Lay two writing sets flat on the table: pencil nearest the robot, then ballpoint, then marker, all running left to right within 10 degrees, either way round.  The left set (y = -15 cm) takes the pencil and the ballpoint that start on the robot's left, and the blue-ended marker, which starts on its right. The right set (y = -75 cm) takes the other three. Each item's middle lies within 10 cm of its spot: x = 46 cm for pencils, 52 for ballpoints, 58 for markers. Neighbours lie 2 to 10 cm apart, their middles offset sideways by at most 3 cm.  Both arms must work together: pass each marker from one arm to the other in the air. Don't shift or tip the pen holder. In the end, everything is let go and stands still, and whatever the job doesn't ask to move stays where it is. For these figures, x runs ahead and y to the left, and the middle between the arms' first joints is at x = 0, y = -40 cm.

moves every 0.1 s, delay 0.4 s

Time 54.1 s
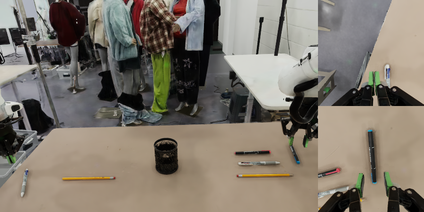C525 R617624423500600500596500471036e598507316 L359623416500600500593500536000e380502313

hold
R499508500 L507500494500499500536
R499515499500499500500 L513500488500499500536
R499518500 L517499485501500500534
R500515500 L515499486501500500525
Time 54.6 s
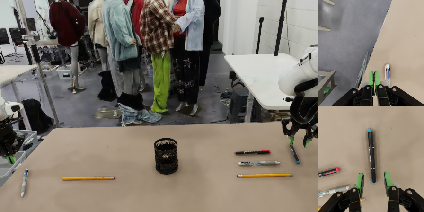C525 R617624423499600500596500471036e598507317 L359623416500600499593500536000e380502312

R500511500 L512500488500500500517
R500511500 L511500490500500500508
R501509501 L510499492
R501508501 L509499491
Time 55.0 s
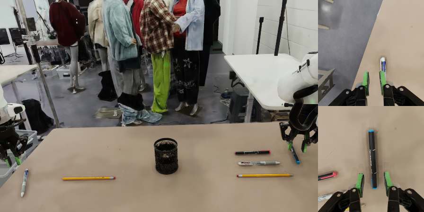C525 R616630423499600500596501472036e599508319 L364623411500600500593500537027e380501308

R501506500500499499464 L508500492
R500505500500499499464 L507500493
R500503500500500500466 L507500495
R501501500500500500475 L506499495
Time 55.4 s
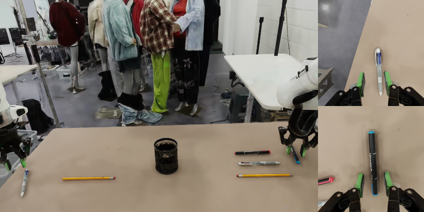C525 R616634423499600500596501472036e600509320 L369623407500600500593500537036e380500304

R501501499500500500484 L505499496
R501501498500500500490 L504499496
R501500498500500500490 L503499498
R501499498500500500490 L501500499
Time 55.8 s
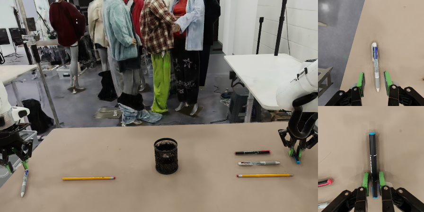C525 R616635423500600500596500473010e600509321 L371624405500600500593500537036e380500301

R501490499
R500483499
R500483499
R499487499
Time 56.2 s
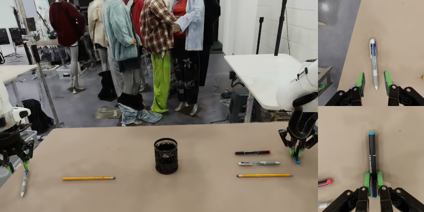C525 R616635423500600500596500473010e600509320 L373623404500600500593500537036e380500300

R500491500
R500489499
R500490499
R500492499
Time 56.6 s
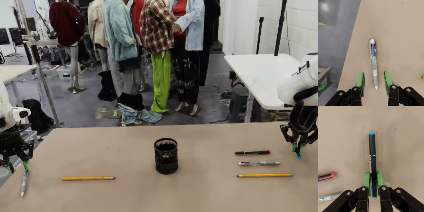C525 R616629423500600501596500473010e599508318 L373624404500600500593500537036e380500300

R500493500
R500492499
R499493499
R499496499
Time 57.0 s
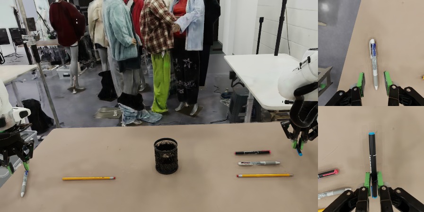C525 R616626423500600501596500473010e598507316 L373624404500600500593500537036e380500300

hold
hold
hold
R491497495500500502490 L501507498
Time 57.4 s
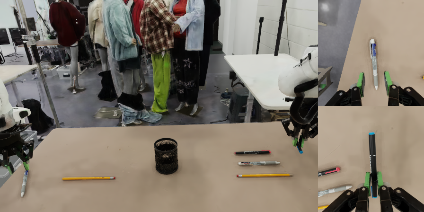C525 R616623423500600501596500473010e598506315 L372623404500600500593500537036e380500300

R481495491501499504490 L502514497500499500500
R472493486501498505490 L502518497
R470493485502498505490 L502516500
R470494485502499506490 L502513501
R470494485502499506490 L501512501
R470494485502498505490 L501511501
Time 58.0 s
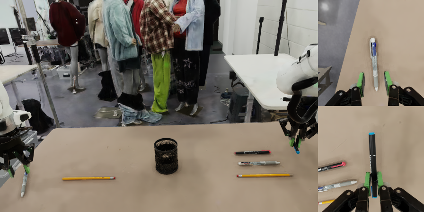C525 R611622420496600501596504474010e596505313 L373627403500600500593500538036e380500301

R469494485502498505490 L501509501
R470494485501499506490 L501507501500500499464
R471494485501499506490 L501506501500500499464
R470494485501498506490 L500504501500500500467
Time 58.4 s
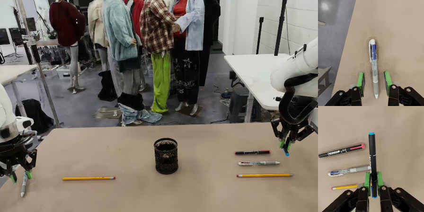C525 R598619414488599503596513477010e591502305 L373632403500600500593500538036e380501304

R469494485502498505490 L500503501500500500476
R470493485502499505490 L500501501500500500484
R471494485502499506490 L500501501500500500489
R471494485501498506490 L500500501500500500489
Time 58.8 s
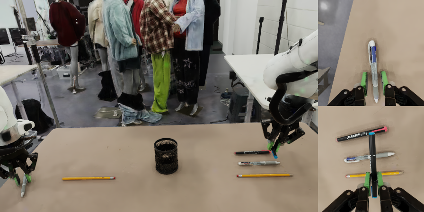C525 R583616408478597504595522480010e587501297 L373635403500600500592500538015e381501306

R471494485501498506490 L500499501500500500489
R470493485501499505490 L500490501
R470494484501499506490 L500480500
R470494484501498506490 L500470499
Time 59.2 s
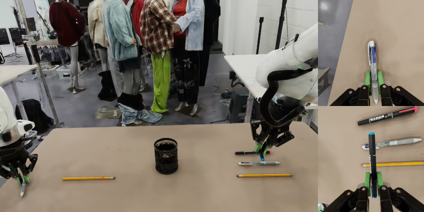C525 R572613402471596505594530482010e584500290 L373635403500600500593500538010e381501306

R470494486501498506490 L500468498
R471494485501499505490 L500482499
R470494485501499505490 L500495499
R471494485501499506490 L500503499
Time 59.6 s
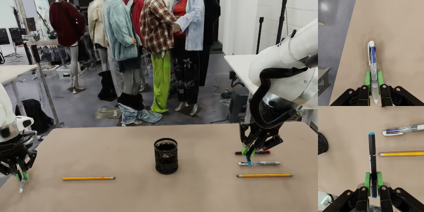C525 R559610396463593506591538485010e581500284 L373630403500600501593500538010e380500303

R470494485501499506490
R471494485501498506490
R470493485501498505490
R471494486501499506490
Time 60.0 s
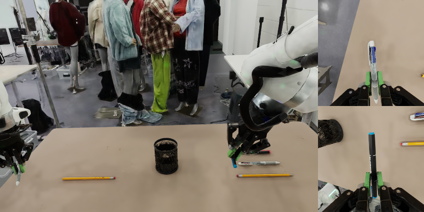C525 R544607389454589506588546488010e580500277 L373624403500600500593500538010e379500298

R471494486501499506490
R471495486501499506490
R470495487501499505490
R473496489501499505490
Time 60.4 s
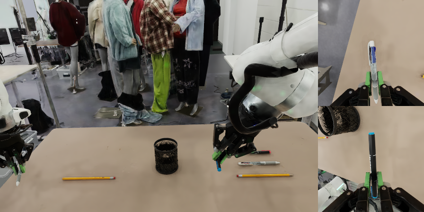C525 R531604383446584505584554490010e580501272 L373624403500600500592500538010e380500299

R475496490501499505490
R479497492501499506490
R480498494501499506490
R483499496501499506490
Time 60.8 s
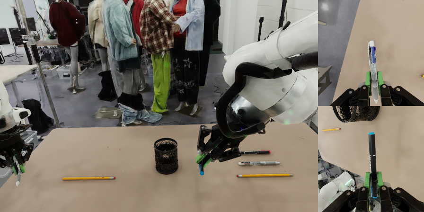C525 R520602378440580505579560493010e581501269 L373623403500600500592500538010e379500298

R484499497501499505490
R486500499500499505490
R488500499500498506490
R494500501500499504490
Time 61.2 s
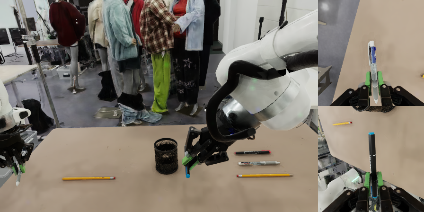C525 R510600375433574504574567495010e582501268 L373623403500600500592500538010e379500298

R495500501500500503490
R493499500
R493501500500499501490
R495502502
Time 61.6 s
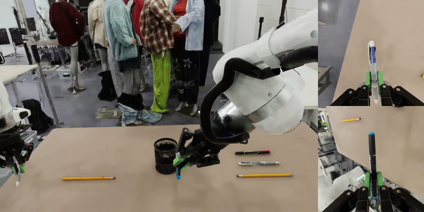C525 R505600374427569503569573497010e582501271 L373623403500600500592500538010e379500298

R494501502
R495500501
R496501500
R496501501
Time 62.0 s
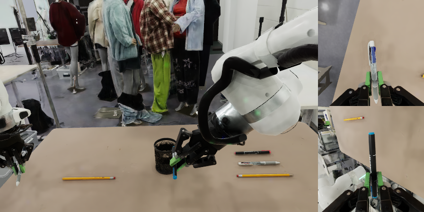C525 R502600374426567502567574497010e582500272 L373623403500600500592500538010e379500298

R496501501
R498501501
hold
hold
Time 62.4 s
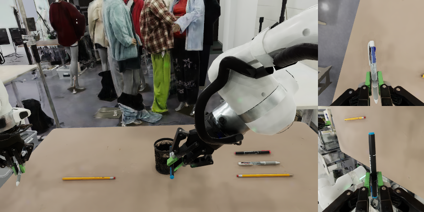C525 R500600374426567502567574497010e582500273 L373623403500600500592500538010e379500298

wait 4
L510500503500495500490
L519500506500491500490
L530499510500489500490
L531500511500487500490
L532500511500486500490
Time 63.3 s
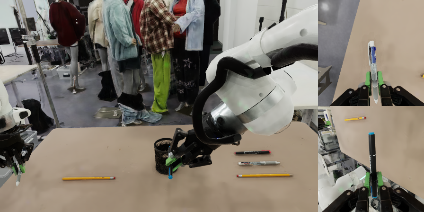C525 R500600374426567502567574497010e582500274 L374623403500600500592500539010e380500299

L532500510499486499490
L532500510499487499490
L532500511500487500490
L532500511500486500490
